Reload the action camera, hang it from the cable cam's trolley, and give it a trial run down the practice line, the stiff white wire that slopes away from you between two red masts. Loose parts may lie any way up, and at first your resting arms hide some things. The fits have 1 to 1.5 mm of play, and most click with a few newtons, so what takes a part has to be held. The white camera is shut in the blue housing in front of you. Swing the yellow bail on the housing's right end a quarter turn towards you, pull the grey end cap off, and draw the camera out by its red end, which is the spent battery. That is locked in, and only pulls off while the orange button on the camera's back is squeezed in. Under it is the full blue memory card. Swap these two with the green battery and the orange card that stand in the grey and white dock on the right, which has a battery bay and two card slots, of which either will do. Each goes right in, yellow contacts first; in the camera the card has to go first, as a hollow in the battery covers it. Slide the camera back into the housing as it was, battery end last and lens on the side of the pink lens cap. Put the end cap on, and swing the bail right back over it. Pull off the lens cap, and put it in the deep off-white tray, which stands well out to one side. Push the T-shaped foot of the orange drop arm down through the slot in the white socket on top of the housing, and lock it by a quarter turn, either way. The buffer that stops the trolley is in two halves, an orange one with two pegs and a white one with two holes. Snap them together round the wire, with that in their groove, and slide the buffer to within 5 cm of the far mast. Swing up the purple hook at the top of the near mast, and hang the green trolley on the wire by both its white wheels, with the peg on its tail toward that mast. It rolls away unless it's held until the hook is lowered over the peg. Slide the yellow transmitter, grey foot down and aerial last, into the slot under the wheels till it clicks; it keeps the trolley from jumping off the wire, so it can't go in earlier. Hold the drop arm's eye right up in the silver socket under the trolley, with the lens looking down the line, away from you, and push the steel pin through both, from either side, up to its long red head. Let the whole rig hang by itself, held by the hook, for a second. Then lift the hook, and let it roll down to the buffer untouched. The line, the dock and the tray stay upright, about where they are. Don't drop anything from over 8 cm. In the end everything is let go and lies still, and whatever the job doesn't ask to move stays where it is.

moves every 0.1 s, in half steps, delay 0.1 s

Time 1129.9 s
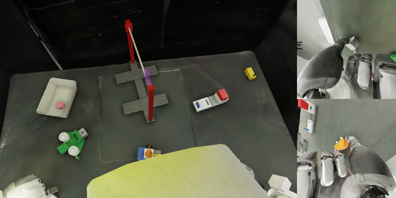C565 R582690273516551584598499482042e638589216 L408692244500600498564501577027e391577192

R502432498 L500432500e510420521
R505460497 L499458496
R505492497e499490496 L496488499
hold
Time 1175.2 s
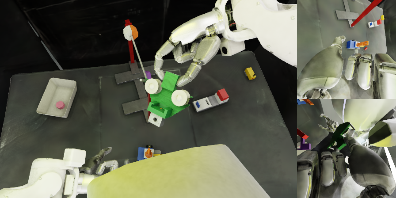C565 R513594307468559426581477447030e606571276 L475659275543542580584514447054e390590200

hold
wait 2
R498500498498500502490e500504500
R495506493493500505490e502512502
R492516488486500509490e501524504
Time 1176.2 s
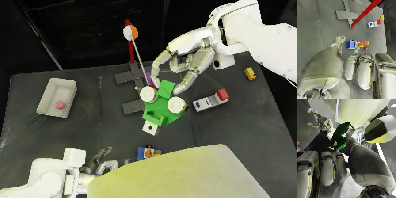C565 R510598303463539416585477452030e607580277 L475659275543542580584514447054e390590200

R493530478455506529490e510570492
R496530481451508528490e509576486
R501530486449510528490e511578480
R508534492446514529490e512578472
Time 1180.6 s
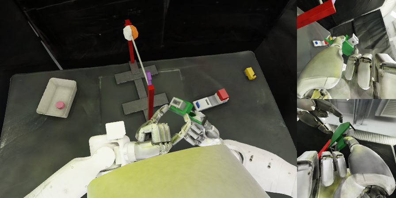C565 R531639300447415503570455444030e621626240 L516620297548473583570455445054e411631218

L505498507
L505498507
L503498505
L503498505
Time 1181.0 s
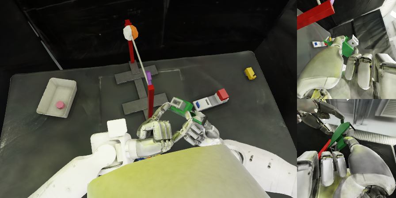C565 R531639300447415503570455444030e621626240 L517620299548472583570455445054e413633218

L505498505e515516495
L505498505e518518494
L503498505
L503498507
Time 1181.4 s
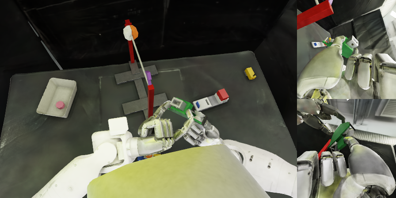C565 R531639300447415503570455444030e621626240 L518619300548472583570455445054e415635218

L505498507
L503498505
L503498505502500500485e513514497
L503498505502500500485e515516495
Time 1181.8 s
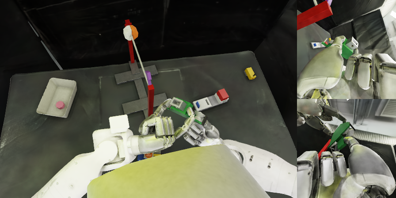C565 R531639300447415503570455444030e621626240 L518619301548472583570455445051e416636219

L505500505500500500493
L502500502500500500461
L500500500500500500461
L500500500500500500473
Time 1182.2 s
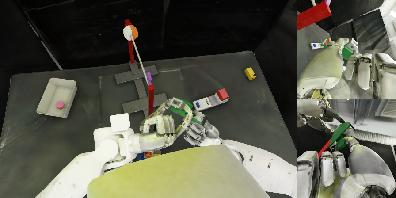C565 R531639300447415503570455444030e621626240 L519618302548471583570456444030e418638218

L500500500500500500473
L500500500500500500473
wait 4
R500500500500500500515
R500500500500500500515
R500500500500500500514
hold
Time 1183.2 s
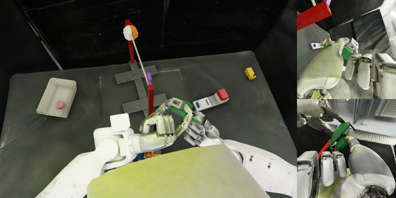C565 R531639300447415503570455444039e621626240 L519618302548471583570456444030e418638218

hold
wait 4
R506510499
R512522501
R515524499
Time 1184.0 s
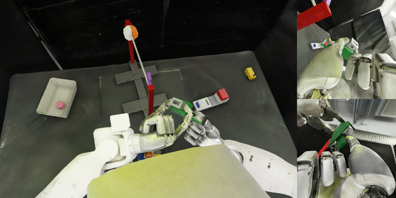C565 R532641300447415503570455444040e620627239 L519618302548471583570456444030e418638218

R515524499e494520472
R511518498e493522468
R511520496 Le510510492
R513522499 Le512512490
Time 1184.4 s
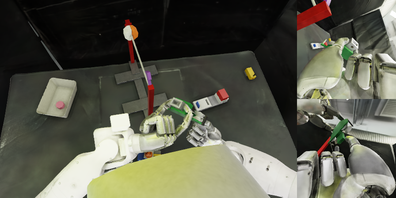C565 R535645300447415503570455444040e619630235 L519618302548471583570456444030e418638218

R513524499
R513522499e488522471
R509514498e487524464
R503508497 L492494498
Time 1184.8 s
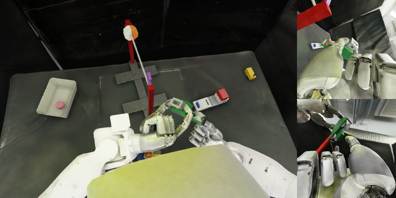C565 R538650300447415503570455444040e618632233 L519619302548472583570456444030e419639217

L486492497
L484492499
Re490516473 L486492499
Re487520466 L488492497e501502488
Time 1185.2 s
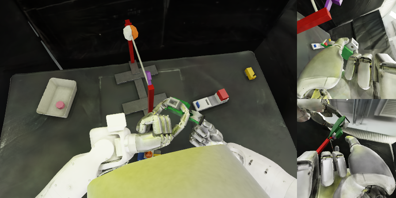C565 R538650300447415503570455444040e617634230 L516617301548471583570455444030e418638216

L488494497e501504488
L492496498
L492496498
Re488516471 L492494498
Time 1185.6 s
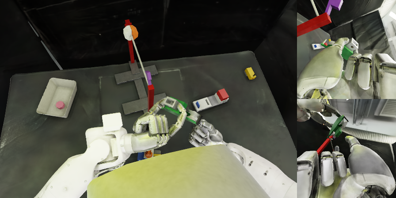C565 R538650300447415503570455444040e615636228 L514615301548471583570455444030e417638215

Re486516470 L492496498
L492496498
L492496498
L494496499
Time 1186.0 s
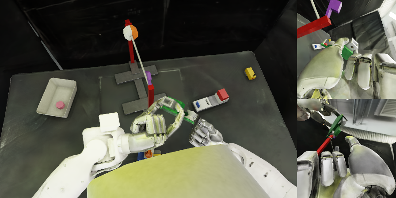C565 R538650300447415503570455445040e614638225 L512614301548471583570456445030e416637214

L494496499
Re490510481 L494496499
Re490510481 L494498499
L494498499
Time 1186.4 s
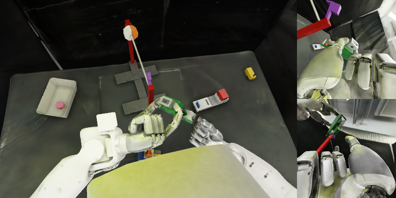C565 R538650300447415503570455444040e613638223 L511614301548471583570456445030e415636214

L494496499
L494496499
L494496499
L494496499
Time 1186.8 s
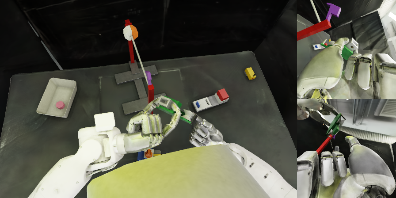C565 R538650300447415503570455444040e613639223 L510613300548472583570456445030e414636213

L496498499
hold
Re496504491
Re496504491
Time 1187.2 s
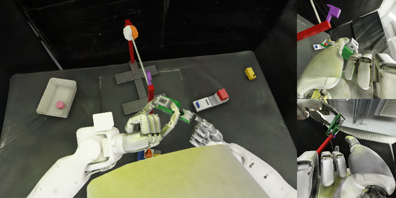C565 R538650300447415503570455444040e612639222 L509613300548472583570456445030e414635213

hold
hold
L500504498501500504490e498498500
L503520495503498513490e493494496
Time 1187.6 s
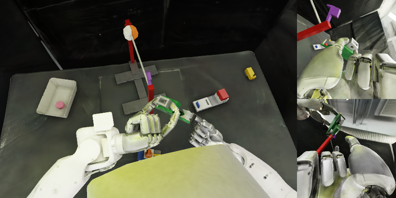C565 R538650300447415503570455444040e612639221 L509613300548472583570456444030e413635213

L504540493509496526490e487490495
L502556492514492540490e483484492
L496568491518490549490e477478491
L486576489522488556490e474474488
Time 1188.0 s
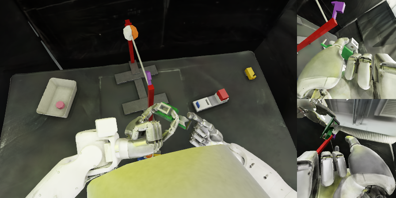C565 R538650300447415503570455444040e612640221 L510622298550476583580478445030e411633212

L475580491527486561490e472470486
L464578494531486564490e470468485
L454568496533486565490e470464485
L445556498537486565490e471462483
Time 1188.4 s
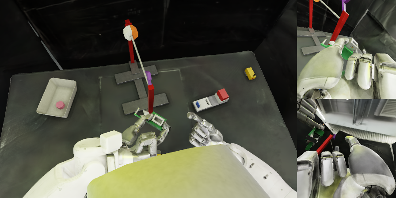C565 R538650300447415503570455444040e612640221 L504639297552482584584528454030e405626209

L439542499540486562490e473462482
L439526499540486558490e473460482
L441512497540488552490e477462483
L447498497539490545490e479462483
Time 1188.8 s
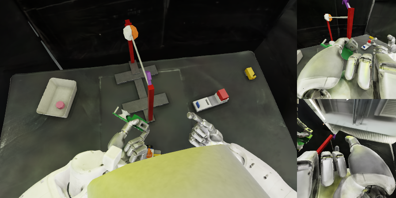C565 R538650300447415503570455444040e612640221 L492646296551481584564573477030e399618205

L456492494536492541490e483466486
L462484494532494534490e487470487
L471482494527496524490e488474489
L480486496520498519490e492482492
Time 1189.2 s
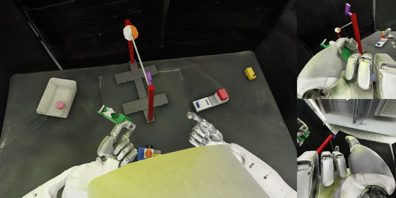C565 R538650300447415503570455444040e612640221 L484644295553474580542591501030e396612202

L488490497512498511490e495490495
L496496499e498496498
hold
hold
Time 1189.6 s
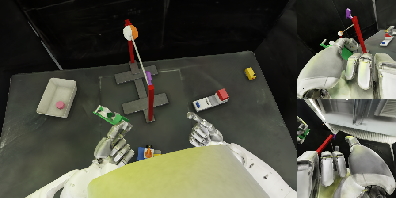C565 R538650300447415503570455444040e612640221 L482643294555472579536593508030e395610201

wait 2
L497500503e500500502
L493502515507500506490e501504504
L488502528516498512490e504510511
L484500537521498517490e507514516
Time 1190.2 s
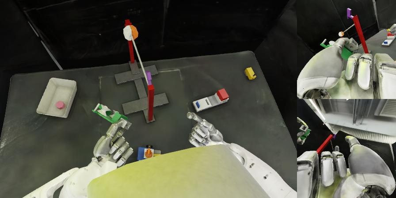C565 R538650300447415503570455444040e612640221 L481643296555470578533594512030e395611202

L481500549526498522490e507518522
L480500555531496525490e512520529
L482496562536498531490e513522534
L486494563539500535490e516522538
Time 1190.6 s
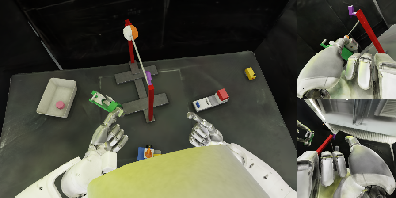C565 R538650300447415503570455444040e612640221 L476643307559465572515593533030e397614208

L493494562541500538490e519522543
L499492561545502539490e520520547
L507490559544506540490e522516550
L514492556543508544490e523514552
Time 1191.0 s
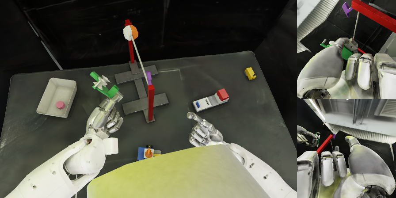C565 R538650300447415503570455444040e612640221 L475642320571463560490579561030e401618217

L521492552543508546490e525510553
L527494547542510544490e525506553
L530496541540512544490e526502551
L531500536536512543490e524498548
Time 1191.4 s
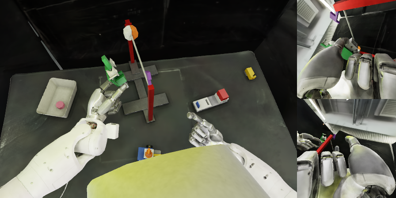C565 R538650300447415503570455444040e612640221 L479642331586474544473549583030e406620227

L530502531532512540490e523496544
L527504526529512537490e522496540
L524504522524510532490e519494533
L520504519519508525490e516494528
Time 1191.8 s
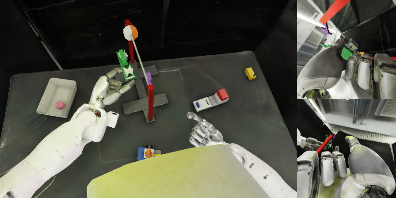C565 R538650300447415503570455444040e612640221 L485643337594492532470520593030e411620236

L513504513514506519490e512496521
L509502506508504512490e506498511
L503502503e503500505
hold
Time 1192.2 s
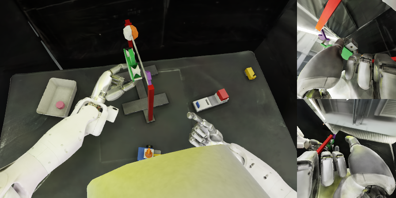C565 R538650300447415503570455444040e612640221 L487643339596500528472509596030e413619240

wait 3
L502500500
L505500503
L505500503
L504500501
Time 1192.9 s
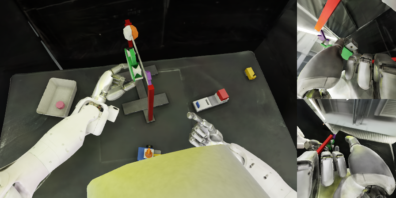C565 R538650300447415503570455444040e612640221 L488643339596501528472509596030e414619240

L504500501e506518491
L505500503e508520492
L508504502
L506502501
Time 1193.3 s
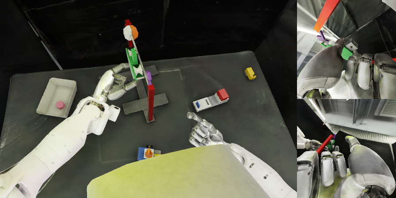C565 R538650300447415503570455444040e612640221 L489643340596501528472509596030e415621239

L504500501
L505500503
L507500504e507514495
L506500501e508516493
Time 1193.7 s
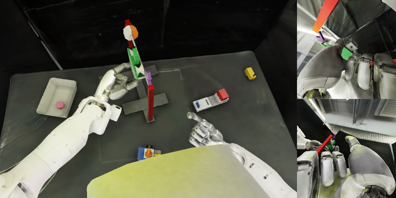C565 R538650300447415503570455444040e612640221 L490643340596501528472509596030e416622239

L506502501
L506500501
L506500501
L506500501
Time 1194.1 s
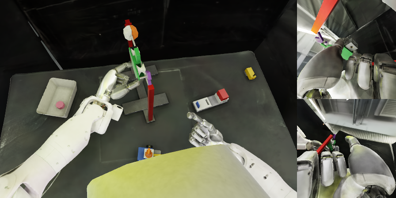C565 R538650300447415503570455444040e612640221 L491644341596501528472509596030e417624239

L507500504
L507500504
L506500501e508514493
L504502501e508516492
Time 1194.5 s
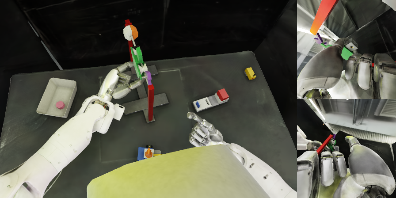C565 R538650300447415503570455444040e612640221 L493644341596501528472509596030e418624240

L506506501
L506504501
L504504501
L502506500
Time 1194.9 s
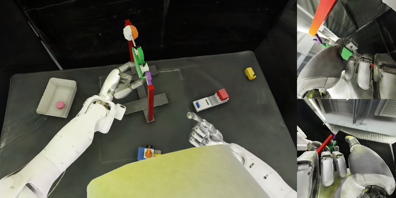C565 R538650300447415503570455444040e612640221 L494644341596501528472509596030e419626239

L502506498
L500506498
L500506500
L500506500e508514492
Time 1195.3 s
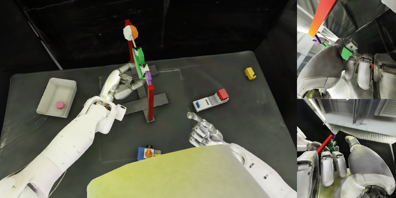C565 R538650300447415503570455444040e612640221 L494646341596501528472509596030e420627239

L500506498e508516490
L500508498
L500506500
L500506500
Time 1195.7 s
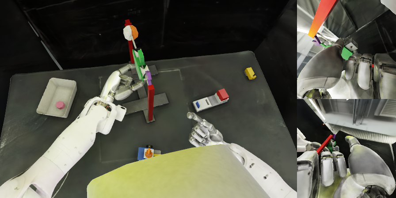C565 R538650300447415503570455444040e612640221 L494647341596501528472509596030e421629238

hold
hold
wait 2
R497486505502498498500e505496507
R486452515513492495500e510488527
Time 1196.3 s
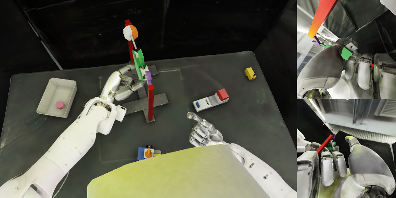C565 R538650300447415503570455445040e612639222 L494647341596501528472509596030e421629238

R474408527524484491500e518478549
R463370527536478487500e524466567
R458346515543476483500e528452576
R457336499546474479500e533440575
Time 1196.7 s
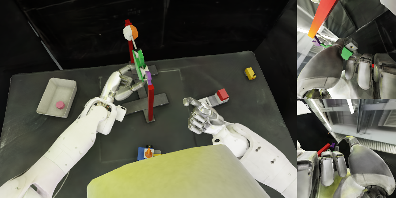C565 R531628304442421479574461445040e616633232 L494647341596501528472509596030e421629238

R460340479548476476500e532430568
R463354461547480473500e531424554
R470378452542484475500e530426539
R478408450536488477500e525436526
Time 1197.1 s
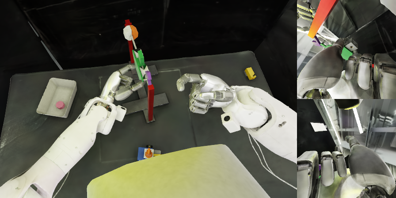C565 R523596298437446445577466446040e623620245 L494647341596501528472509596030e421629238

R485436458527492481500e519450514
R491464474515496489500e511470506
R498486491505500495500e504488501
hold
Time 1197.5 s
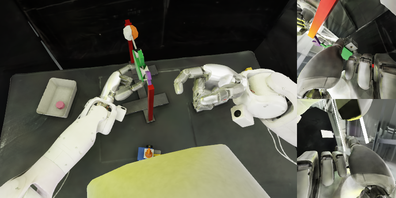C565 R520585291435463434576466444040e626611248 L494647341596501528472509596030e421629238

hold
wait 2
R500502502502500500500e497502503
R496506509509500498500e494504509
R490512516515502495500e488508518
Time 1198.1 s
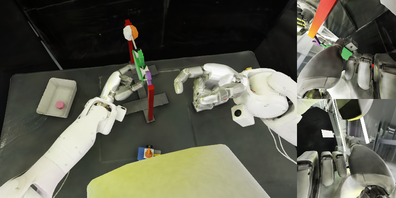C565 R520585292434464434575466443040e626611249 L494647341596501528472509596030e421629238

R485518523522502493500e482508527
R481524531529502490500e476508536
R475528538534502487500e468506542
R468534542536500483500e463502549
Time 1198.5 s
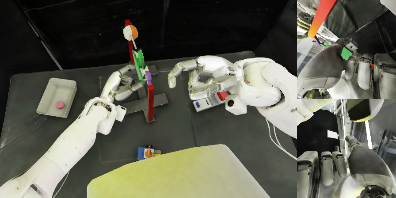C565 R517590297431481430572472436040e621612255 L494647341596501528472509596030e421629238

R463538545537498480500e459496555
R461538549538498476500e457490556
R462538553541498472500e455484556
R463538555539498470500e453476553
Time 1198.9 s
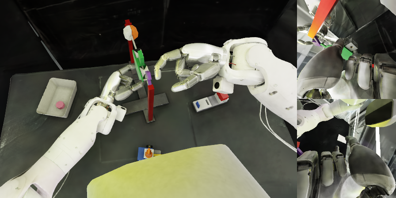C565 R509599308431514429568479430040e613611266 L494647341596501528472509596030e421629238

R465536556537498469500e454470551
R470532555536498469500e455466545
R477524550531498470500e458466540
R484518546527498471500e462468533
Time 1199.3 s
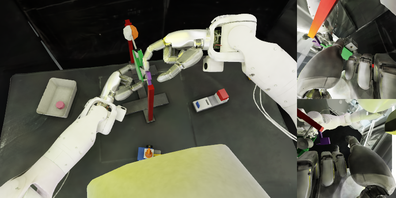C565 R503607320439547437564483425040e604605276 L494647341596501528472509596030e421629238

R489514541524498477500e470470526
R493510531518500483500e478476518
R496504518508500490500e488486510
R499502506e493494505
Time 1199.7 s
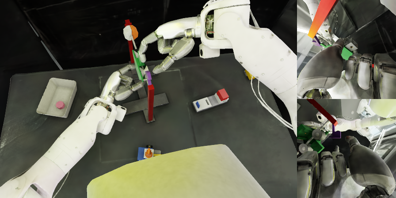C565 R501610328447565445562485423040e598599281 L494647341596501528472509596030e421629238

hold
hold
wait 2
R493508494500500500495
R488516487500500500495
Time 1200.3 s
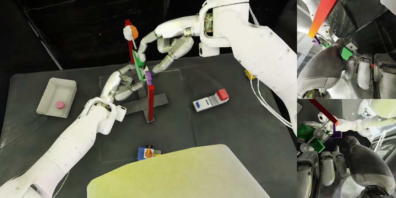C565 R501610328448566445562485423040e598599281 L494647341596501528472509596030e421629238

R485520484
R487520487
R492512492e506490499
R496508501e503484503
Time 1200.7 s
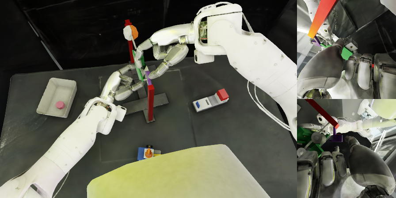C565 R498614325448566445562485423037e598601281 L494647341596501528472509596030e421629238

R498506510
R497506514
R495502515
R495504515
